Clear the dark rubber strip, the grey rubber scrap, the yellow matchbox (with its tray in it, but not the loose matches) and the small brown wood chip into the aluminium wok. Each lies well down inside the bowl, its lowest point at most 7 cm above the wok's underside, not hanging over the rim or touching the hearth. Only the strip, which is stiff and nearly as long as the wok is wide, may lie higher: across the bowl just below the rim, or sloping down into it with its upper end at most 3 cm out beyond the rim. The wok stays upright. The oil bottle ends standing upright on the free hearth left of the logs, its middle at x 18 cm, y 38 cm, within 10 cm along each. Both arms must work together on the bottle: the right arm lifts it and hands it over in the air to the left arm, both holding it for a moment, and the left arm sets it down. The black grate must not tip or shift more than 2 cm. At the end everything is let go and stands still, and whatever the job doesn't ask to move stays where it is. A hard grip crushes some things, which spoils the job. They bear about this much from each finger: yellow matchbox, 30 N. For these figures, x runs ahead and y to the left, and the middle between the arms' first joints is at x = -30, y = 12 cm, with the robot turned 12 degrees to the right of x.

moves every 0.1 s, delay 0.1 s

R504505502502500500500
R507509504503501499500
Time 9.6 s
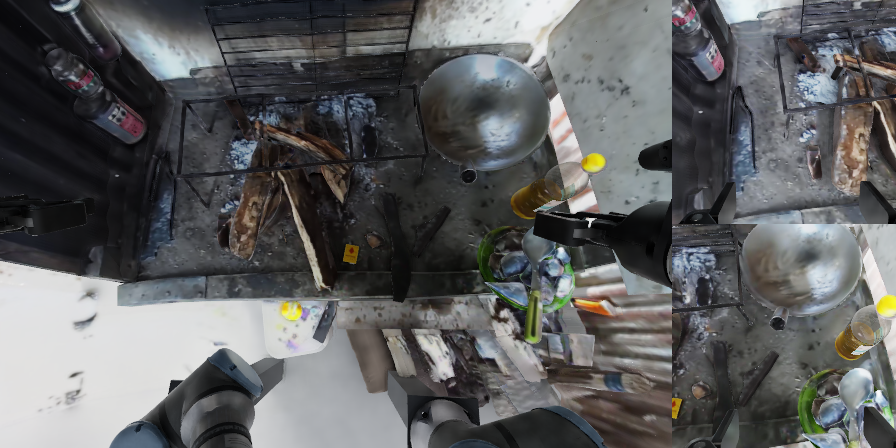C573 R575603283505588547600498494088 L404599289500587550600503494087

R518523511508502499500
R527535517511504498500
R540551524517506497500
R550564530521507496500
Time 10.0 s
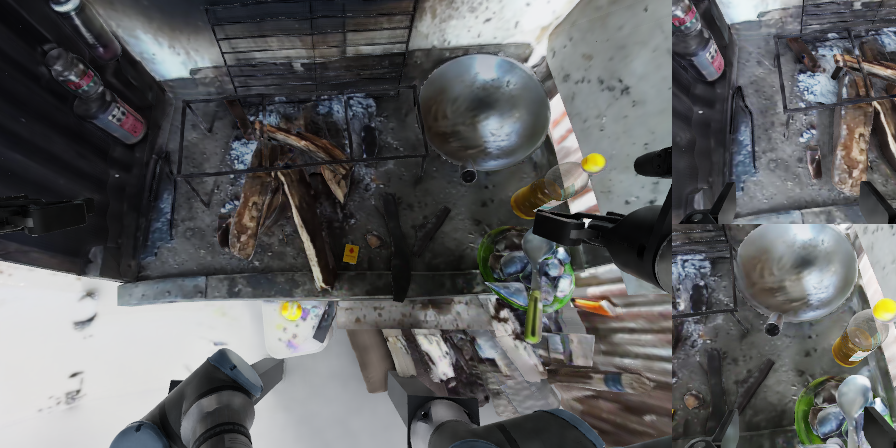C573 R579608285506586551600498492088 L404599289500587550600503494087

R558573533524508495500
R563579535526509494500
R565581535527509494500
R566582534527509494500
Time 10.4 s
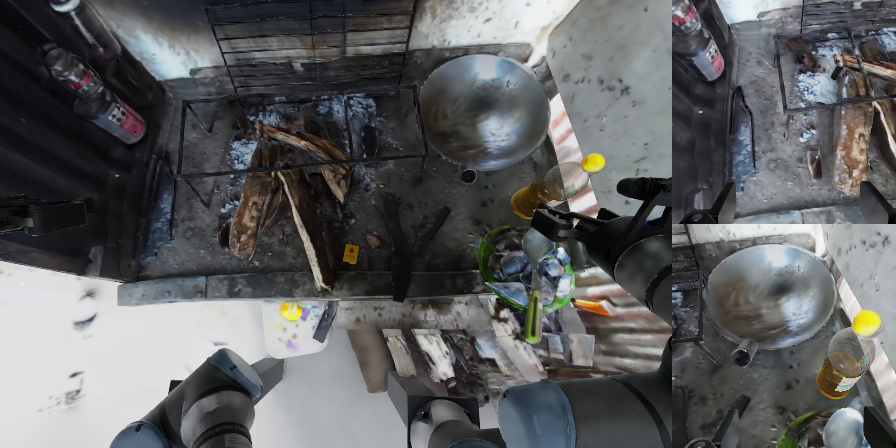C573 R591624294512574566599496485088 L404599289500587550600503494087

R563578531526508495500
R560575529525508495500
R554567525523507495500
R548561521520506496500
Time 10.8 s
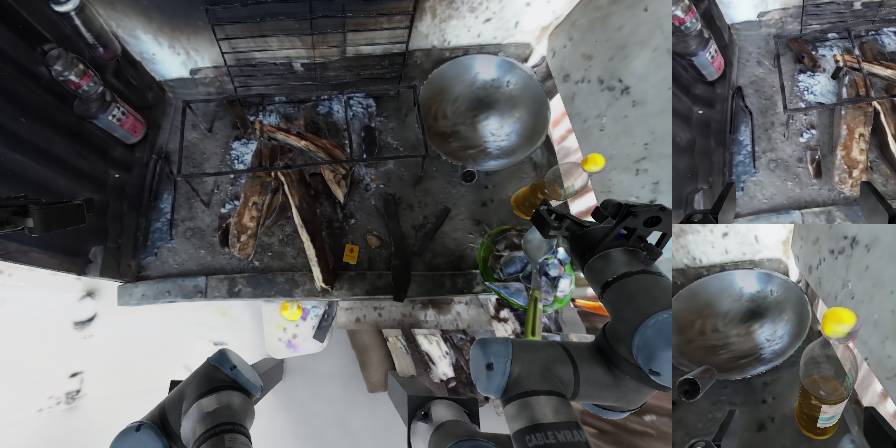C573 R605641303520559578598496478088 L404599289500587550600503494087

R538548515516505497500
R529537510512504497500
R518523506508503498500
R511514503504502499500
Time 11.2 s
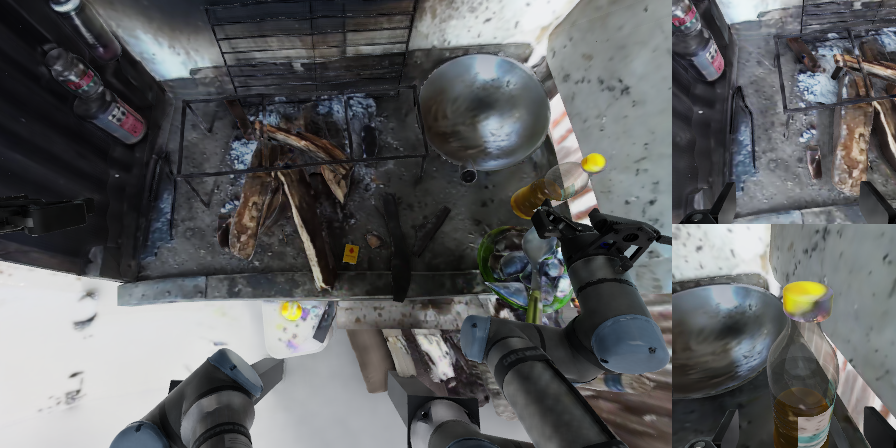C573 R615653307525547585596497474088 L404599289500587550600503494087

R506507502
R503504501
R502502500
hold
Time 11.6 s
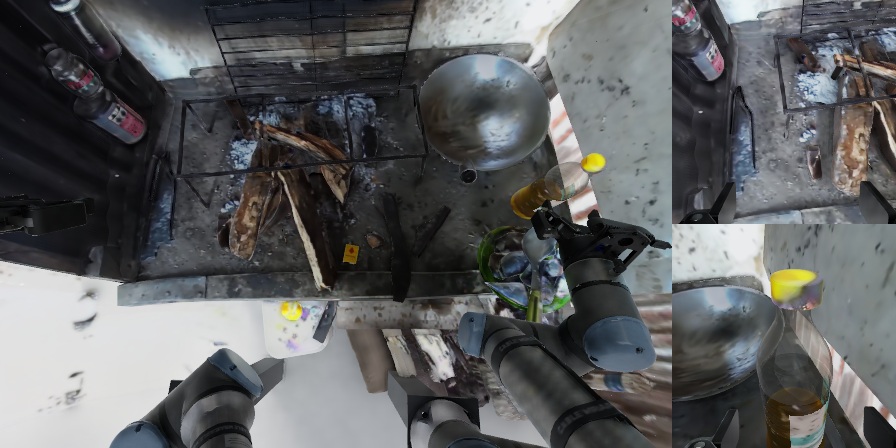C573 R616656308526544586596497472088 L404599289500587550600503494087

hold
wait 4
R500501505
R502503509
R504507519500499499500
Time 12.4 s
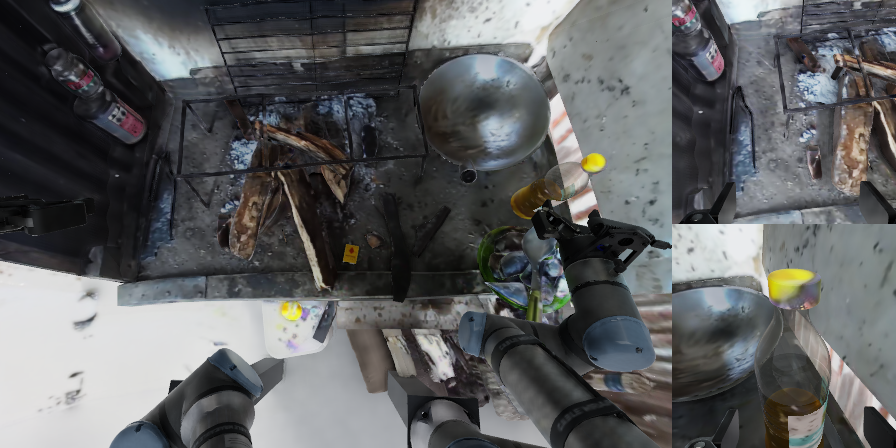C573 R617656308526544586596497472088 L404599289500587550600503494087

R507511527
R509514532
R510516535
R510517535
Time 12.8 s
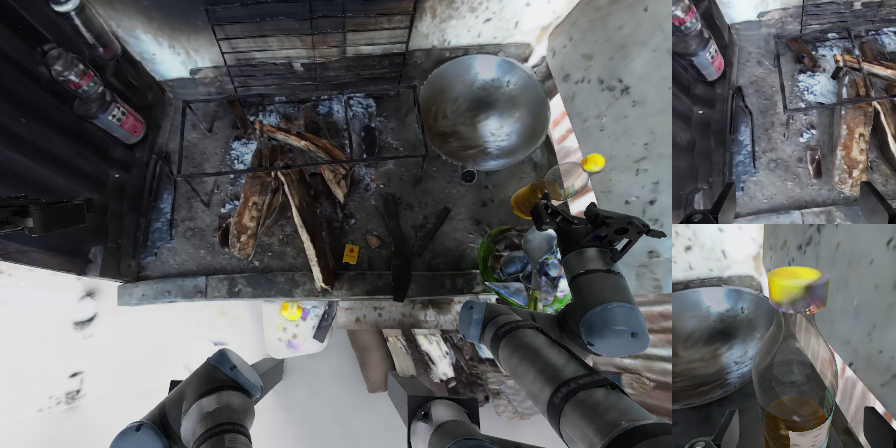C573 R618658314526544586596497473088 L404599289500587550600503494087

R510517534
R509515528
R507512523
R505508515
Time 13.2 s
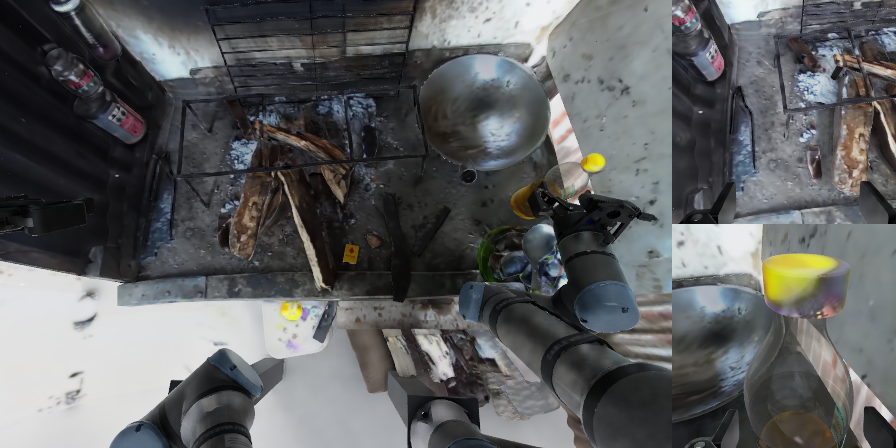C573 R621662322526544586596496473088 L404599289500587550600503494087

R503505509
R501503505
R500501502
hold
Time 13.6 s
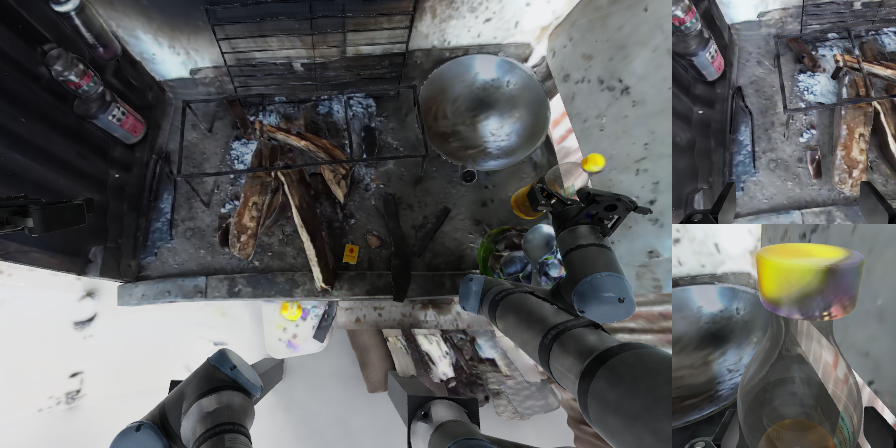C573 R622664324526544586596496473088 L404599289500587550600503494087

hold
hold
R500500500500500500460
R500500500500500500460
R500500500500500500460
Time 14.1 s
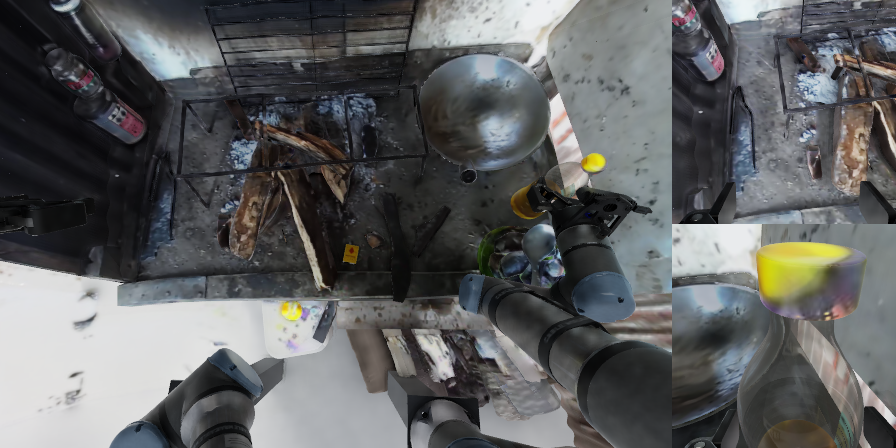C573 R622664325526544586596496473088 L404599289500587550600503494087

hold
R500500500500500500460
R500501500500500500460
R500501500500500500460
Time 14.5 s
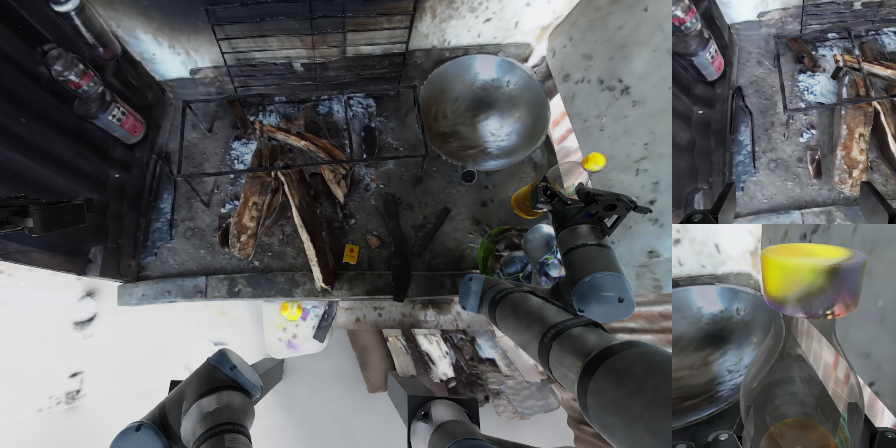C573 R622664325526544586596496473069 L404599289500587550600503494087

R500495500500500500460
R500489500
R500474500
R500459500
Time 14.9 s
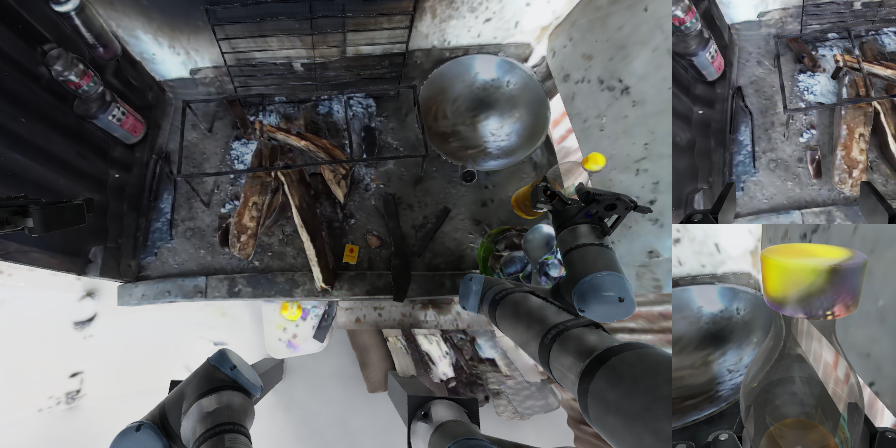C573 R622663325526544586596496473069 L404599289500587550600503494087

R500436501501497500490
R500420501501493500490
R498408500501488500490
R497400499501484499490
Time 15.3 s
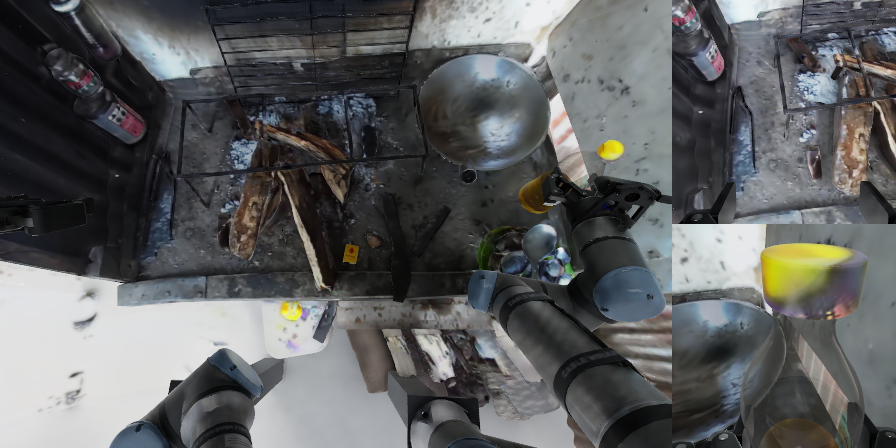C573 R621651325524545586597496475069 L404599289500587550600503494087

R488406497501481499490
R479413495501479499490
R460430492501477500490
R444445490501476500490
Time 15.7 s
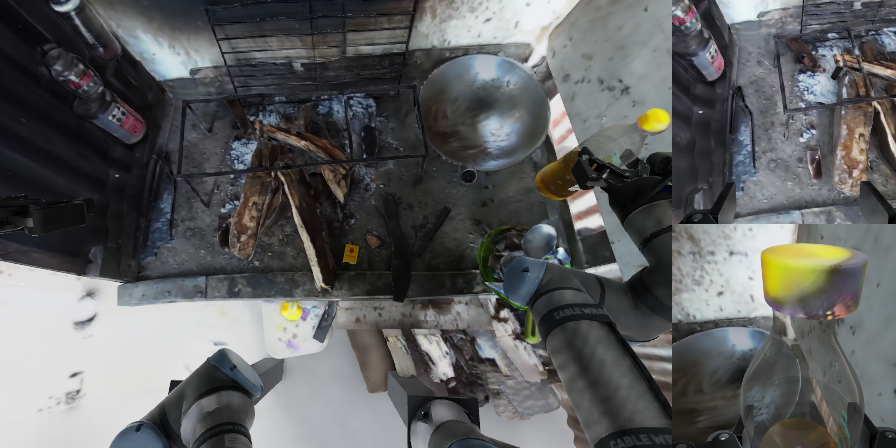C573 R619630325511545589599496490069 L404599289500587550600503494087

R425464488501476500490
R411478486501475500490
R401489485501475500490
R395496483500475500490
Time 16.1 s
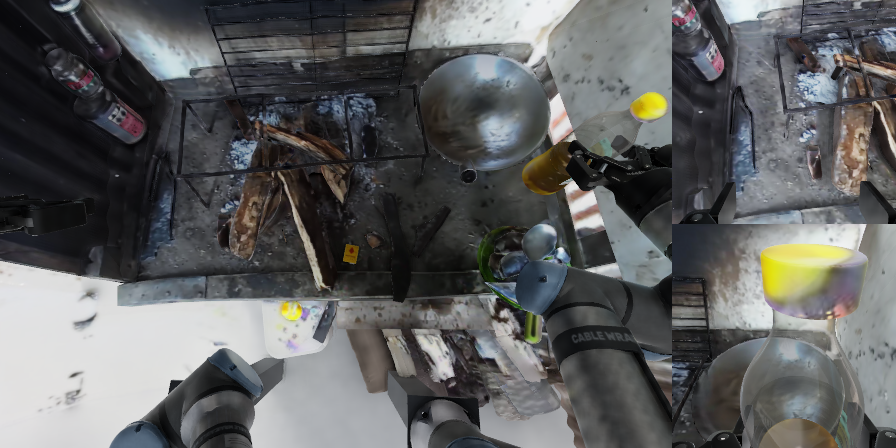C573 R603620322493544589599496510069 L404599289500587550600503494087

R392499483500475500490 L506499500501503499500
R391501482500476500490 L512497501501505499500
R391501482501476500490 L530493502503513497500
R391502482501476500490 L545490503505520496500
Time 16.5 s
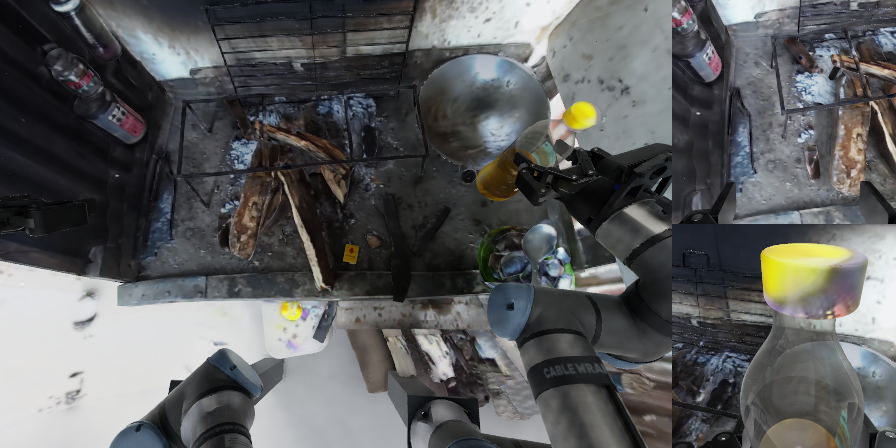C573 R577620319475544586595496530069 L406599289502587550600502492087

R391502482501476500490 L567484505508530494500
R391502482501475500490 L584480506510537492500
R391501481501475500490 L597477506512543491500
R391501481501475500490 L605475506513546490500
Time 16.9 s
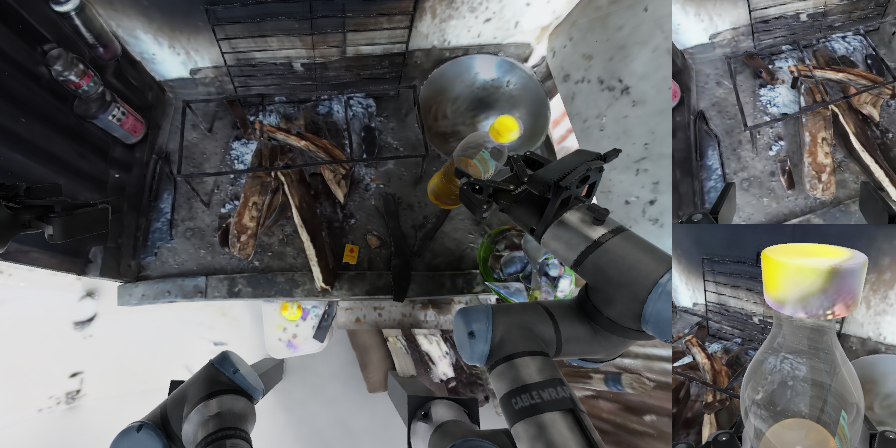C573 R551621315458544579587496549069 L420596291517583553596499471087

R391501481501475500490 L608474506513548489500
R391502481501476500490 L610474506513549489500
R393502481501476500490 L603475505512546489500
R394503482500476500490 L597477504512543490500
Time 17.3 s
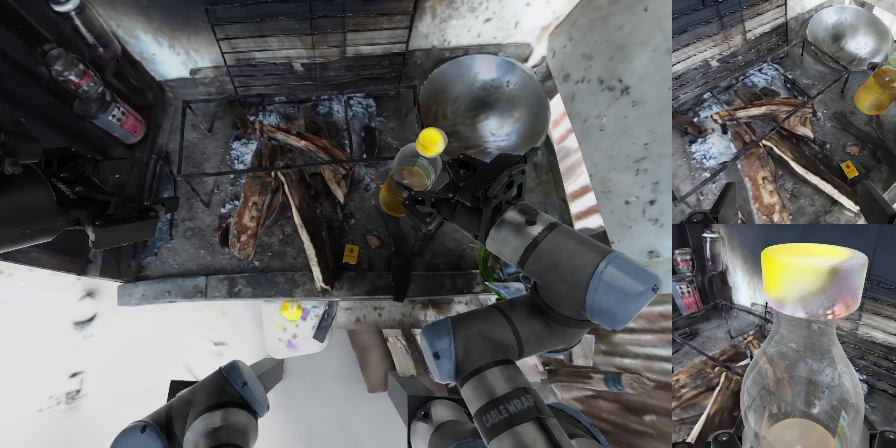C573 R525621310442544569575496566069 L445590293544575549577497436087

R401502483500478500490 L583480503510537491500
R407500485500479501490 L571483503509531493500
R421500487501482501490 L553488502506523495500
R432499488501485501490 L539491501505517496500
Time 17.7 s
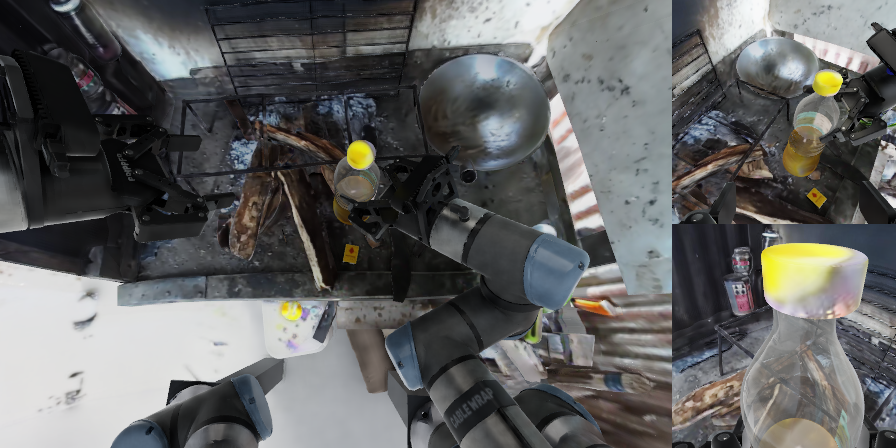C573 R501623306431545557562496579069 L466585294564567537552498415087

R449499491501489500490 L525494501503511498500
R462498493501492500490 L515496501502507498500
R476498496501495500490 L508497501501504499500
R486498498501497500490 L504498500
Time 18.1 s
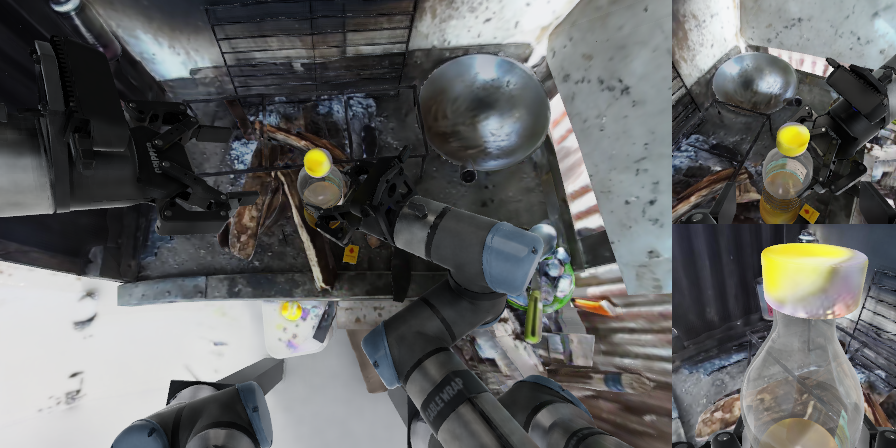C573 R487623304425544549553496585069 L473583294569565532542500409087

R493497499 L502499500
R497497500
R499497500
R499497500
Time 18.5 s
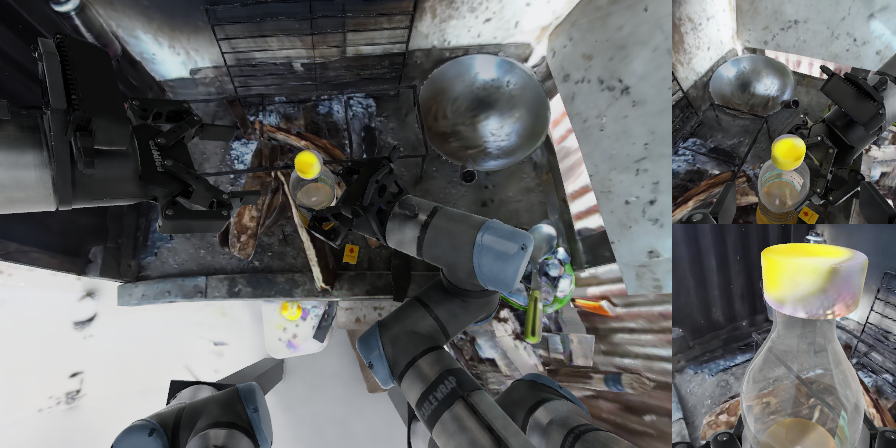C573 R485623303424544548552496586069 L474583294570564531541500409087

R499498500
R500498500
hold
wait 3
L503504502500500500482
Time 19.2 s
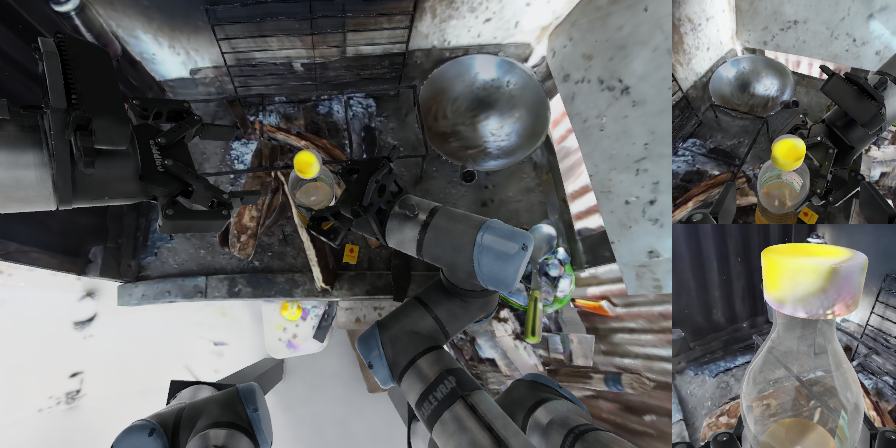C573 R484622303424544548551496586070 L474583294570564531541500409087

L506507504500500500482
L515517509500500500482
L523526513
L528531516500500500495
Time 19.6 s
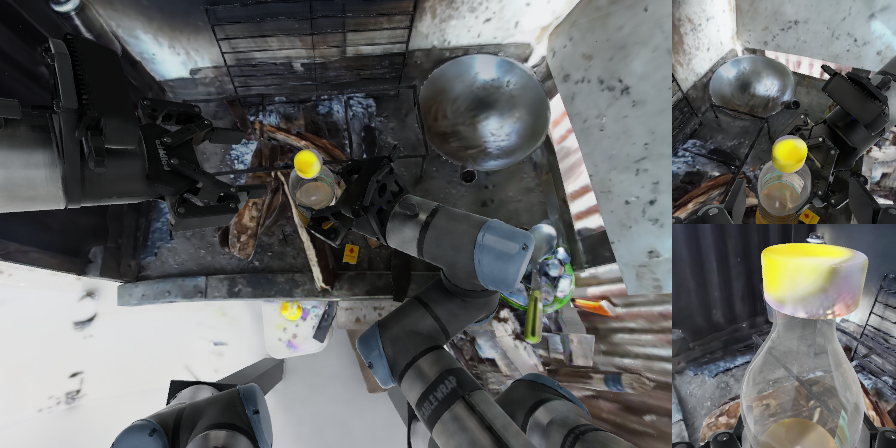C573 R485622303424544548551496586070 L476584295570564531541500409073

L530533516
L527529514
L524525512
L523524511
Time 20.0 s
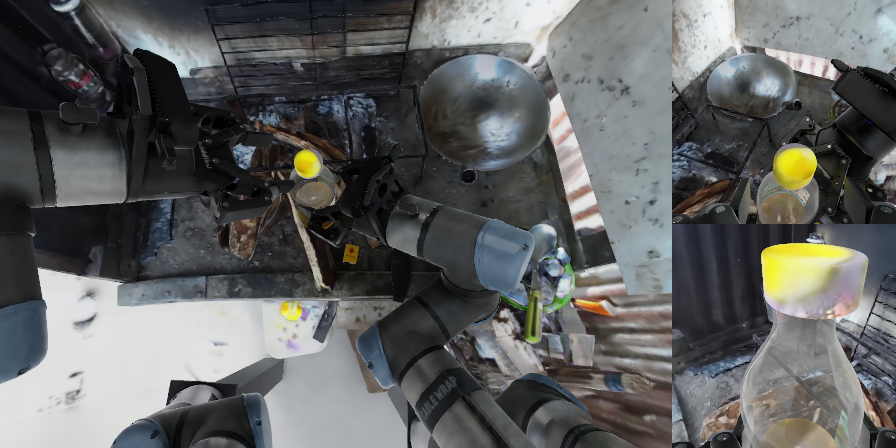C573 R485622303424544548551496586070 L482591299570564531541500409070

L523523510
L520521509
L517518507
L512513505
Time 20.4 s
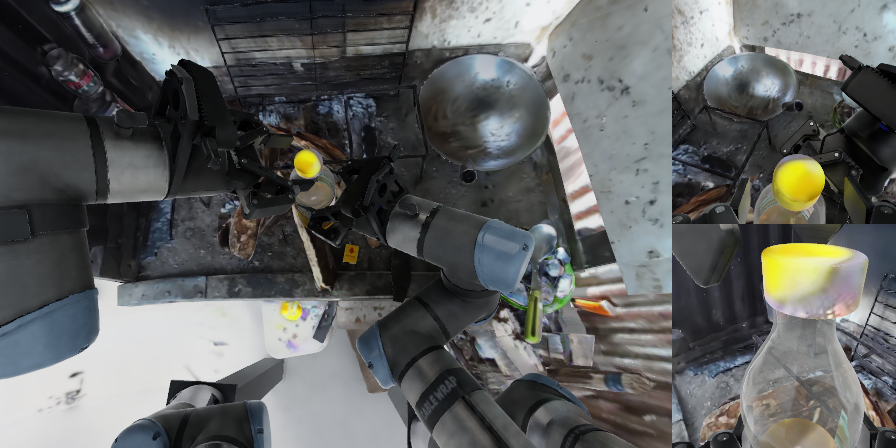C573 R485622303424544548551496586070 L487596302570564531541500409070

L507508503
L504505502
L502503501
L501502500
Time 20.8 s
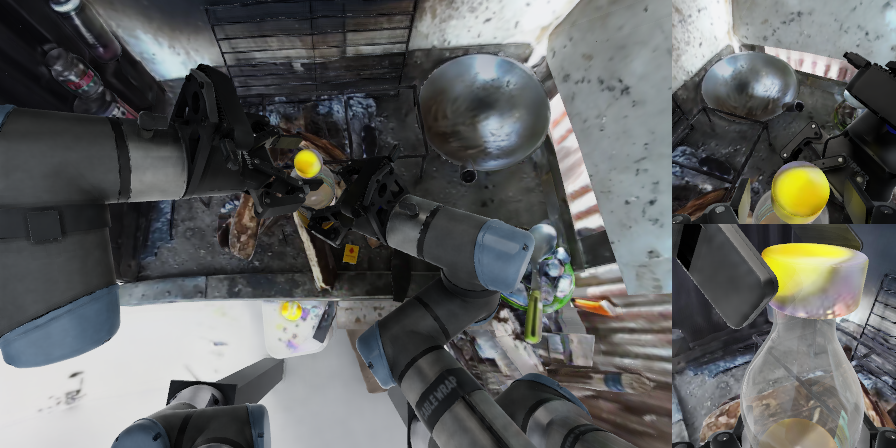C573 R485622303424544548552496586070 L490599303570564531541500409070

L500502500
hold
hold
hold
L500500500500500500460
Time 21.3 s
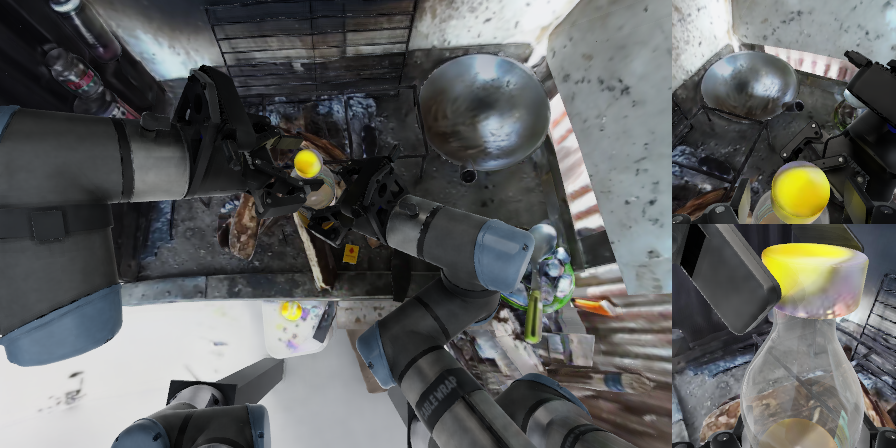C573 R485622303424544548552496586069 L490599303570564531541500409070

L500500500500500500460
L500500500500500500460
hold
L500500500500500500460
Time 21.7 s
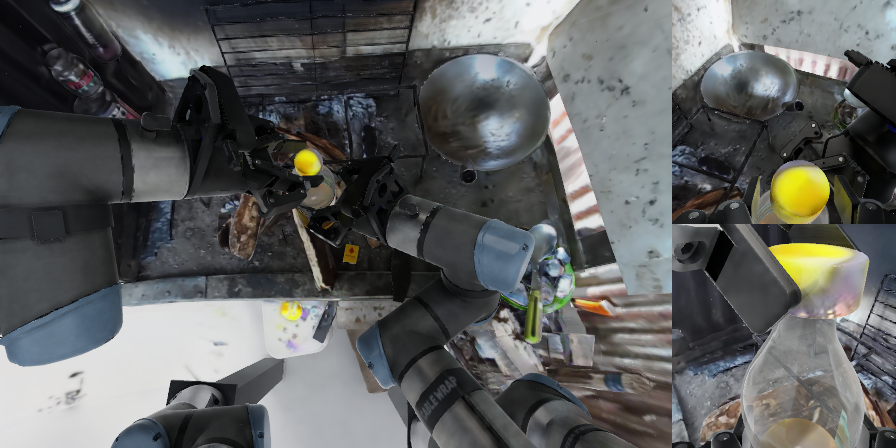C573 R485622303424544548552496586069 L490599303570564531541500409050

L500500500500500500460
L500500500500500500461
L500500500500500500461
L500500500500500500461
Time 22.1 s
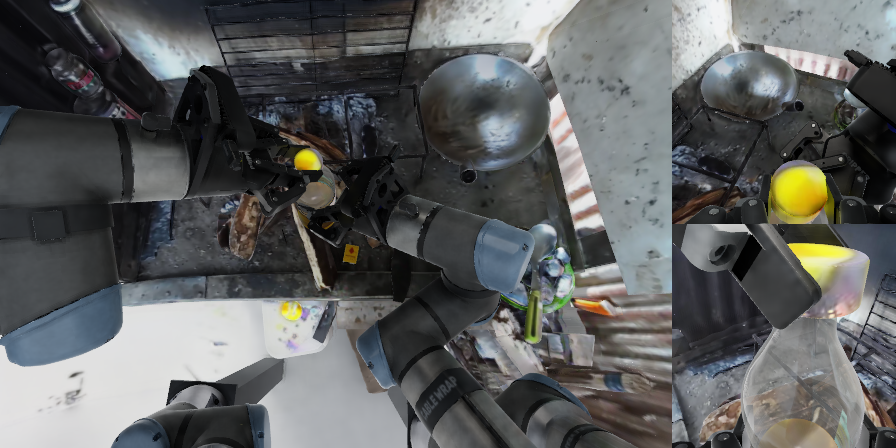C573 R485622303424544548552496586069 L490599303570564531541500409039

hold
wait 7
R500500500500500500519
R500500500500500500519
R500499500500500500519
